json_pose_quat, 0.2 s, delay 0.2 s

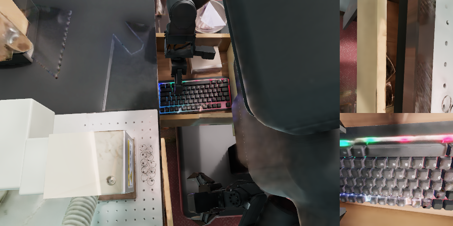R 142 -258 -143, 7 48 -87, -5 88 48, 98. L 126 151 -97, 62 3 -78, 5 -100 0, 107. Camera 184 101 686, -2 -29 -96, -100 5 0
{"right": {"position": [0.142, -0.258, -0.143], "rotation": [0.043, -0.016, 0.967, 0.249], "gripper": 0.098}, "left": {"position": [0.126, 0.151, -0.097], "rotation": [0.009, -0.944, -0.021, -0.328], "gripper": 0.107}}

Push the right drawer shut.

{"right": {"position": [0.094, -0.274, -0.063], "rotation": [0.043, -0.007, 0.969, 0.244], "gripper": 0.056}}
